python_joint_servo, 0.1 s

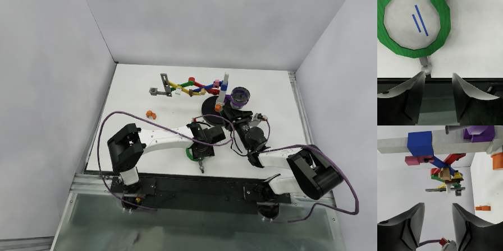R joints 33 80 15 67 9 95, 315 -94 196, 92 40 3, 0 9 -100, 42. L joints -66 98 70 -49 -10 -75, 142 -13 78, 25 -13 -96, 18 -97 17, 40. Camera -159 42 930, 47 3 -88, 6 -100 0
right.servo_j([0.580, 1.404, 0.261, 1.173, 0.158, 1.650])
right.gripper.move(0.042)
left.servo_j([-1.153, 1.718, 1.219, -0.849, -0.172, -1.316])
left.gripper.move(0.040)

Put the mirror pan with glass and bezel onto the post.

left.servo_j([-1.166, 1.757, 1.272, -0.971, -0.151, -1.402])
left.gripper.move(0.039)
